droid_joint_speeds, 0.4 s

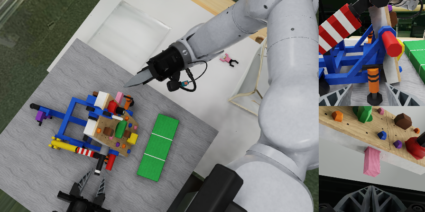R joints -28 -31 -41 -77 -44 -1 -84, 345 -160 312, 37 90 22, -31 -10 95, 0. L joints 33 -34 33 -89 -47 -43 -10, 294 69 194, 25 -93 -27, -97 -25 -5, 35. Camera 124 22 1240, 13 -19 -97, -83 -56 0

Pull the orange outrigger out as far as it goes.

[-0.12, 0.06, 0.22, -0.01, -0.11, -0.06, 0.06, 1.00, 0.16, -0.04, -0.13, 0.06, -0.06, 0.01, -0.01, 0.55]
